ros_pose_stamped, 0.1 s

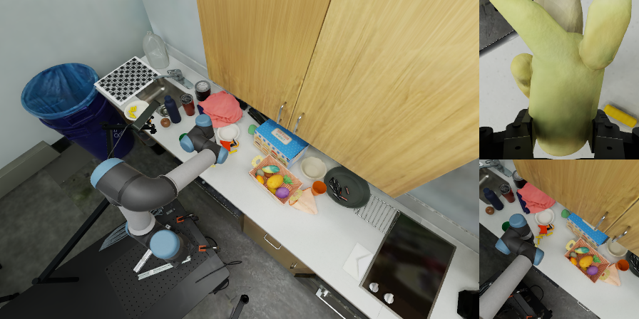R 479 159 134, -12 -21 -97, 44 87 -24, 36. Camera 123 -327 1272, 35 29 -89, 64 -77 0
pose: {position: {x: 0.4791, y: 0.1590, z: 0.1344}, orientation: {x: -0.230, y: -0.965, z: 0.118, w: 0.032}}
gripper: {position: 0.0356}

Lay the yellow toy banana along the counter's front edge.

pose: {position: {x: 0.4805, y: 0.1587, z: 0.1168}, orientation: {x: -0.231, y: -0.965, z: 0.118, w: 0.032}}
gripper: {position: 0.0000}
